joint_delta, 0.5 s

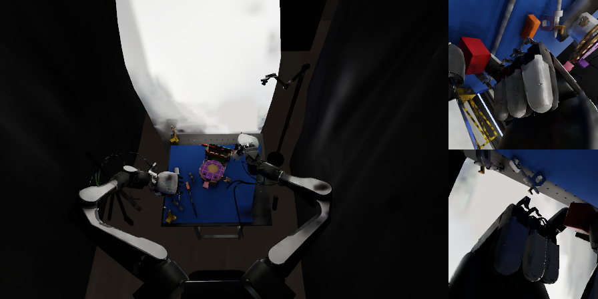R joints -18 -74 70 101 42 -126, 540 -77 82, 22 81 -54, -95 31 7, 18, tips 47 96 65, 49 51 71, 27 75 4, 40 74 -11, 54 71 -26. L joints 47 -52 78 79 -64 21, 360 229 20, -43 -1 -90, 0 -100 1, 19, tips 31 -97 70, 28 -54 73, 13 -73 13, 26 -76 -3, 41 -77 -15. Camera -139 -24 1206, 53 0 -85, 0 -100 0

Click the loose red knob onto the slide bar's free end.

R500500500500500500482i500500500 L447534481542496450481i500501500m500500500
